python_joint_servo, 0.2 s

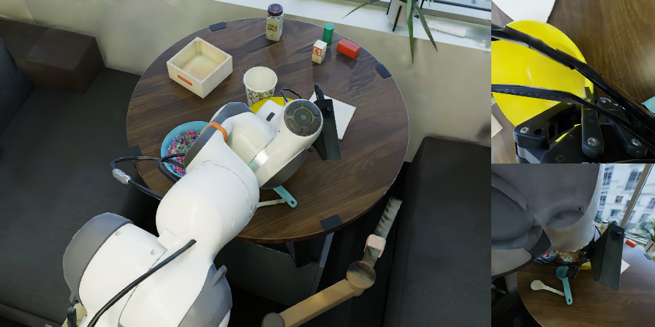R joints 49 -11 -59 -135 11 149 -141, 569 -73 71, 37 19 -91, -79 -45 -42, 3. Camera -111 -260 1074, 51 21 -83, 38 -92 0
arm.servo_j([0.858, -0.193, -1.034, -2.357, 0.196, 2.603, -2.466])
arm.gripper.move(0.003)

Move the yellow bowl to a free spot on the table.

arm.servo_j([0.667, -0.397, -0.791, -2.395, -0.044, 2.490, -2.177])
arm.gripper.move(0.000)
